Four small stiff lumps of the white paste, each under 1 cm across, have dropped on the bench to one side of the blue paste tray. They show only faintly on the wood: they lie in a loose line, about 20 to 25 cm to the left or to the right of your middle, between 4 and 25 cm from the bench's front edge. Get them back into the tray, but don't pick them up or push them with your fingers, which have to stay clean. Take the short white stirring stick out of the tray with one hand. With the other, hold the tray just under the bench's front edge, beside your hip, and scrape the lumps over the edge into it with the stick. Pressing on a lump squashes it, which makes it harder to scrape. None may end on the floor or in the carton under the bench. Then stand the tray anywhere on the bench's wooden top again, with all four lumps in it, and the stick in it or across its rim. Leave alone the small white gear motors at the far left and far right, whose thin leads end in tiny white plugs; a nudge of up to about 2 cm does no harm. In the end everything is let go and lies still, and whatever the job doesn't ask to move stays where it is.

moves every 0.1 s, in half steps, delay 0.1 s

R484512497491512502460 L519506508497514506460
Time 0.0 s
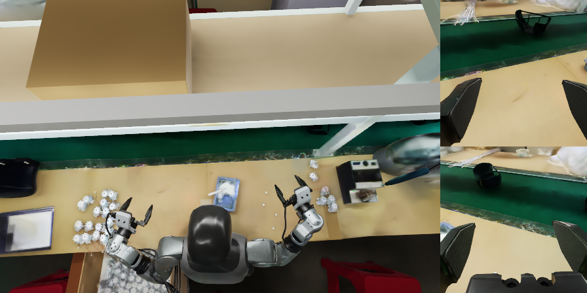C571 R560743302459527587591504542082e553753235 L423747283533529590594496467082e441754220

R469522492485524505460 L540512516496528509460
R440542485472544511464 L574522530492552519462
R420554479461560513483 L597528538489568524481e452476507
R396572471448562515494e534468439 L618534544488584530493e430466528
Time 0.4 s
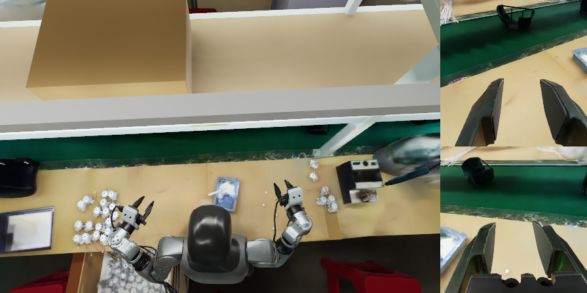C571 R556747301476535591597511522036e549754233 L431749287548534581586501448033e438753222

R351584456437554523500e525480474 L630538546487590528500
R326596441426540527500e511496508 L636540547487592528500
R315612421411528528500e497506526 L632546545486590532500
R329616413409512530500 L613552525510576543500e463468591
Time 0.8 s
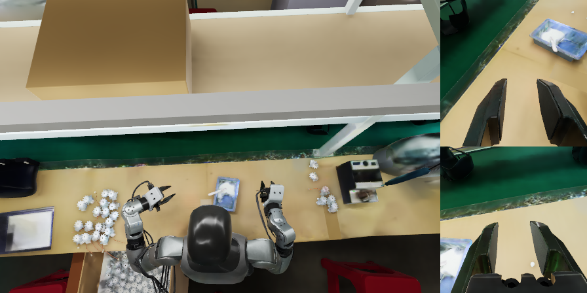C571 R541756302496549587598518495033e550753230 L454754296575551542544510410030e425747232

R354610418414496525500 L598558508536562547500e483480550
R401574443442488516500e497506530 L579550488563546546500
R440542471470490509500e512496521 L568534486581536544500
R468520484485494505500 L550522483592528539500
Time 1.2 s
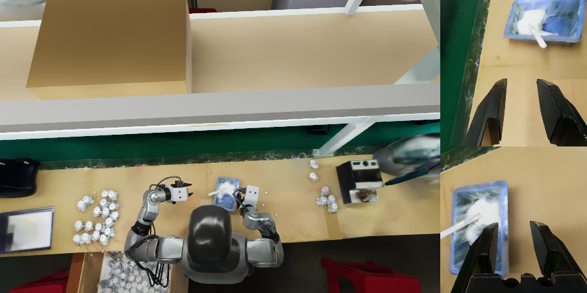C571 R520771292489579560595526484033e548755236 L470764297570565529505536407030e422744240

R481506494495498505500 L544514484601524537500
R492500499 L540510481604522533500
R496498499e521490508 L541508477604522533500
R496498499e527486509 L539506477598520532500e544508427
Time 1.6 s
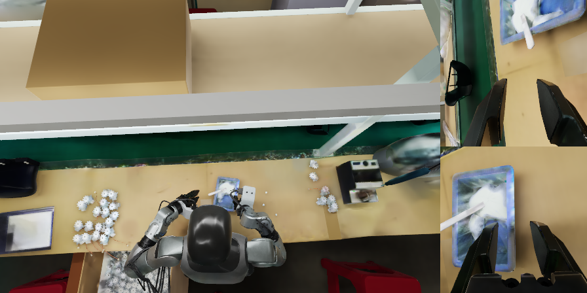C571 R517773291487582556595526484033e550754237 L476769293560556557483578440030e424744227

R494496501 L537508476590518531500e551510434
R492496501 L531510477574518528500
L529510477563516524500
Re521488508 L524506482546512517500
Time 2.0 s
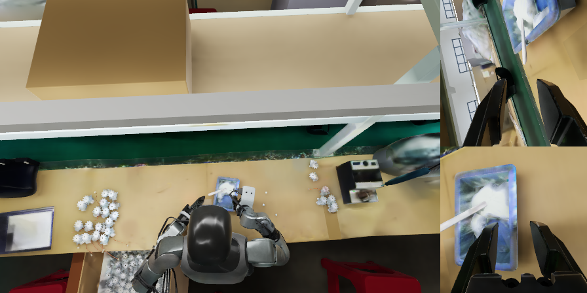C571 R516773291486581556595528484033e553753238 L480771290558533575465593486030e432745216

Re523486510 L519504487534508512500
L512500492519506506500
L509498496508504501500
L507496497
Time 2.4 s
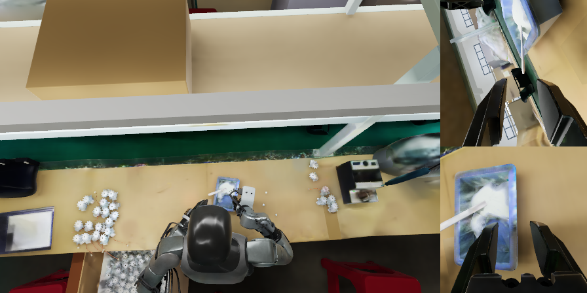C571 R516773290485581556595528485033e555752239 L482772288559524577458591504030e435746213

L507496497
L507496497
L507496497
L504496499
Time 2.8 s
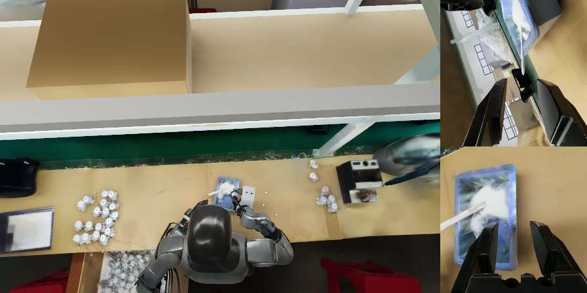C571 R516773290486581556595528485033e555751239 L483772288559524577458591505030e435746213

L504496501
L502496500
hold
hold
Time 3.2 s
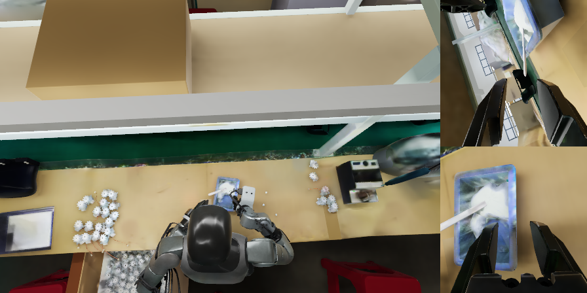C571 R516773290486581556595527485033e555751239 L483772288560523577458591505030e435746214

hold
hold
R495516503 L510508514500500500488
R491532504500502500500 L520516526500502498488
R491544502 L525524529498502500494
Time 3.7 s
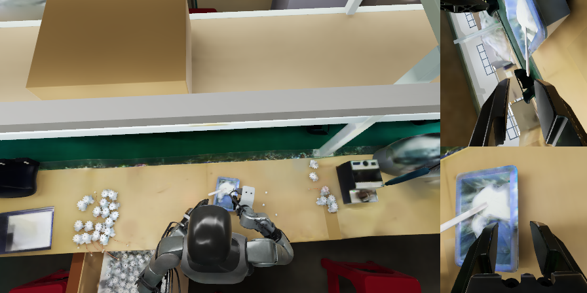C571 R516773291485581557595528485033e555752239 L484772290560521577459591507021e436747215

R492544501 L524526523
R492538501 L521520520e500520531
R492534499 L519518520e496516532
R494522497 L510512512
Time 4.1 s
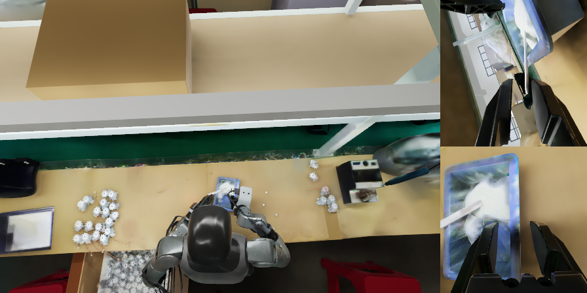C571 R514780292486581557595528484033e552753236 L488774294561521576459591508018e437752220

R498514498 L503508505
R498506498498500500468 L500504500496498497482
R499504496498502500468 L500504502498498498482
R499504496498502500482 L500504502498498500495
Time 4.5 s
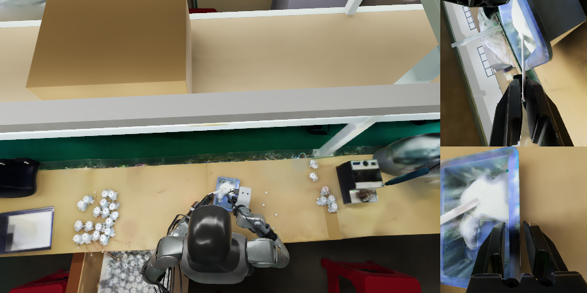C571 R514782292486581557595527484013e552753236 L489775295561522576459591507004e437753222

R501504496498502500493
R501504496498500500493
R501504496498500500493
R501502496
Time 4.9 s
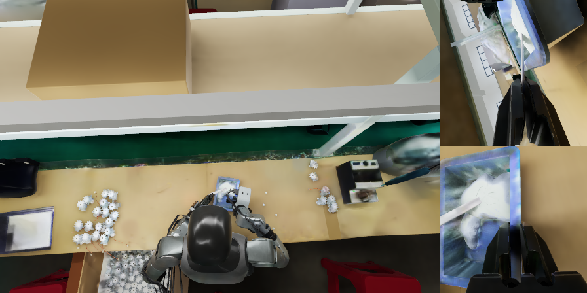C571 R514782292486581557595527484008e551753236 L489776295561522576459591507002e437753222

R501502496
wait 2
L500476500
L500454500
L502436502486504499498
L501434506472508499498
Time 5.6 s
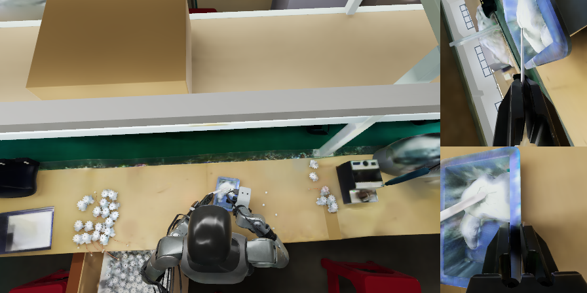C571 R514782292486581557595527484008e551753236 L489772295560525576458591504002e436752223

L502448509447514500498
L502464511427516501498
L501476508412518502498
L499484506404520503499
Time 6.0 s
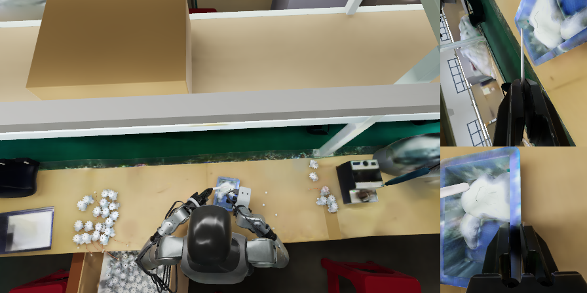C571 R514782292487581557595527484008e551753236 L489764299564549560455586478002e431752237

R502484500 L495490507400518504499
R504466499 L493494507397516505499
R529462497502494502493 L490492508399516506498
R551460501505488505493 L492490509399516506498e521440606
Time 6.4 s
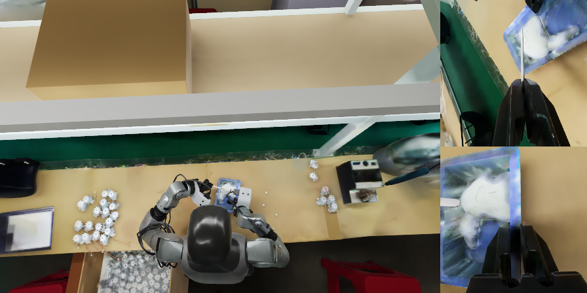C571 R515780290488583555595525483008e553752236 L490761301566573515446560441002e431748261

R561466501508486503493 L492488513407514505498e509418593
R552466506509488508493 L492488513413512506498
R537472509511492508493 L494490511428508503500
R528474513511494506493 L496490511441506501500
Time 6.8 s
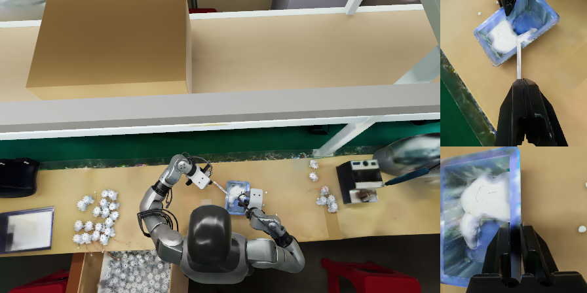C571 R526777288485583553597524490008e563744232 L489759303561572468436520426000e435735278

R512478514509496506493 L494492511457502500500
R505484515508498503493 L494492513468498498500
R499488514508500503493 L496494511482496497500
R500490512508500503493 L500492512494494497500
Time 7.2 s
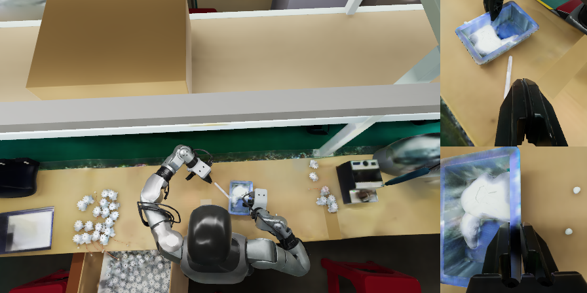C571 R529776288482582554596526493008e565741231 L488758303557562447433498426000e439723286

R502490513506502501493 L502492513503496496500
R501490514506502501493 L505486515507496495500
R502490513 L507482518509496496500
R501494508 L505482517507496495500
